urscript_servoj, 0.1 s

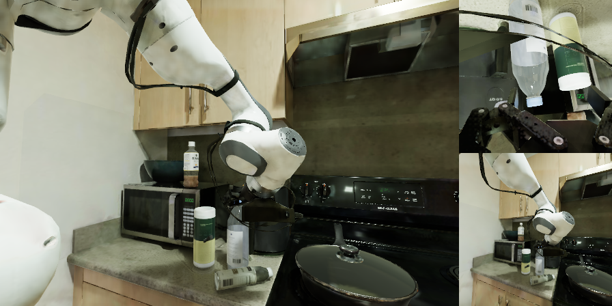R joints 13 0 -31 -132 78 132 -112, 595 -50 245, 59 57 -58, -65 75 8, 88. Camera -33 -312 394, 90 44 5, 44 -90 1
servoj([0.2326, 0.0050, -0.5485, -2.3063, 1.3533, 2.3006, -1.9556])
rq_move(0)

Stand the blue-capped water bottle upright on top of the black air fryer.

servoj([0.2313, 0.0386, -0.5500, -2.2775, 1.4779, 2.3143, -2.0967])
